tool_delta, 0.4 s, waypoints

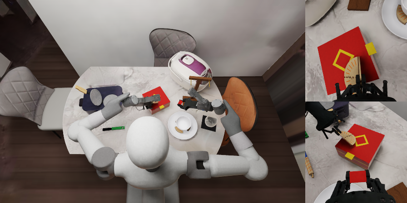R 188 986 510, -74 55 39, 47 0 88, 30. L -15 1052 546, 51 78 36, 20 30 -93, 3. Camera 1202, -1 88 47, 100 1 0

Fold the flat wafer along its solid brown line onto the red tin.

R500500500500500500488 L494488510479498467497
